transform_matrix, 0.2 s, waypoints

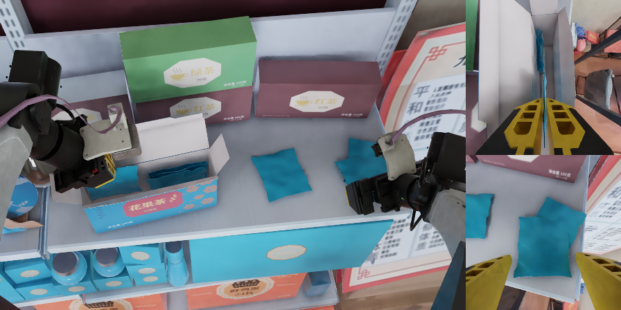R 399 -366 30, 59 15 -80, 22 -97 -2, 94. L 413 109 158, 9 -47 -88, -99 -12 -4, 4. Camera 15 -4 856, 50 -11 -86, -14 -99 4
right matrix: 0.778 0.222 0.587 0.399 0.164 -0.975 0.151 -0.366 0.606 -0.022 -0.795 0.030; gripper: 0.094
left matrix: 0.086 -0.992 0.090 0.413 -0.877 -0.118 -0.466 0.109 0.473 -0.039 -0.880 0.158; gripper: 0.004

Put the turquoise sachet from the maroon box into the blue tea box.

right matrix: 0.789 0.201 0.581 0.397 0.155 -0.980 0.128 -0.365 0.595 -0.011 -0.804 0.019
left matrix: 0.112 -0.992 0.058 0.421 -0.864 -0.126 -0.488 0.110 0.491 0.004 -0.871 0.138; gripper: 0.000
